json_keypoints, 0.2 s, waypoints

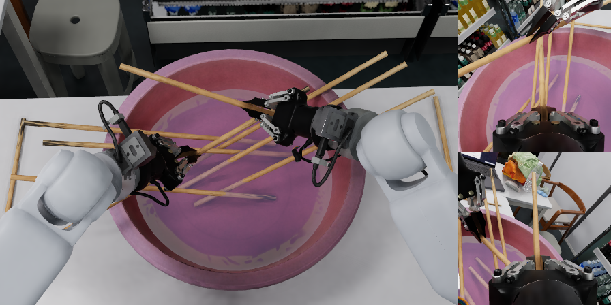R 702 -12 271, 58 62 -53, 81 -35 47, 9. L 645 79 210, 46 -52 -72, -85 -48 -21, 9. Camera 167 54 1150, 45 -3 -89, -7 -100 0
{"right": {"points": [632.2, -86.8, 334.6, 689.7, -7.2, 264.2, 713.3, -17.5, 277.8]}, "left": {"points": [589.5, 140.6, 296.6, 632.7, 71.8, 207.2, 657.2, 85.4, 213.1]}}

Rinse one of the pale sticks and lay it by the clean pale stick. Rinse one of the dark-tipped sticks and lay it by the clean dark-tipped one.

{"right": {"points": [643.6, -77.6, 362.1, 714.8, 3.5, 308.7, 729.9, -7.2, 316.2]}, "left": {"points": [616.3, 128.2, 321.0, 681.4, 63.7, 242.8, 695.8, 77.2, 246.2]}}
